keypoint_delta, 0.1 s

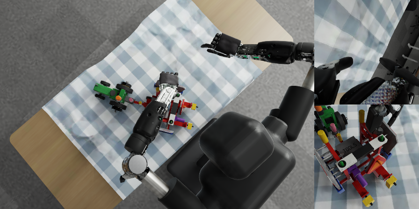R 215 963 350, -69 69 24, -69 -72 7, 43, tips 16 17 146, -2 84 141, -2 40 81, -17 39 79, -33 39 78. L 68 941 176, 22 98 -3, 25 -3 97, 15, tips 4 35 144, 19 74 135, 14 40 79, 28 40 75, 44 41 72. Camera 1104, 0 99 10, 100 0 0

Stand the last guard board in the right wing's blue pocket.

R500500500503504500497496500t500501500i500499500m500500500l500500500 L497475499499500508496502497t500500500i500500500
